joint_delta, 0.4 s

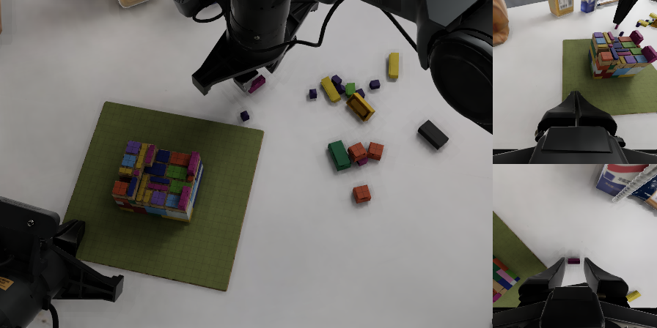R joints 41 128 -91 0 54 -1, 401 -105 28, 7 3 -100, 43 -90 1, 33. L joints -32 103 -15 1 -43 2, 271 132 13, 62 -40 -68, -54 -84 0, 0. Camera 8 -3 688, 39 -9 -92, -27 -96 -2

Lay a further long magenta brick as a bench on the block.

R499508514505477498501 L500497497500524498500
